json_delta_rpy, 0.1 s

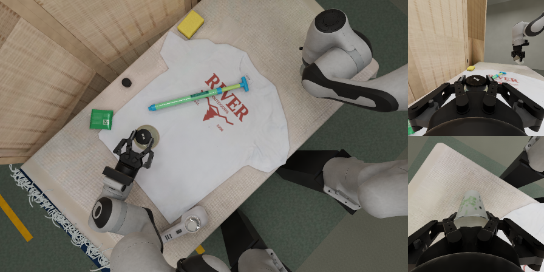R 386 -417 119, -23 -11 -97, -49 87 2, 67. L 650 178 151, 32 -94 -7, -95 -32 1, 53. Camera 469 65 1037, 3 -5 -100, -72 -69 1

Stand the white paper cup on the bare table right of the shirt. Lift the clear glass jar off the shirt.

{"right": {"position": {"x": 2.9, "y": -9.7, "z": -0.5}, "rotation": {"roll": 2.1, "pitch": -3.3, "yaw": 0.0}}, "left": {"position": {"x": -11.1, "y": -19.8, "z": 0.5}, "rotation": {"roll": 0.2, "pitch": -0.1, "yaw": -0.2}, "grip": 0.42}}
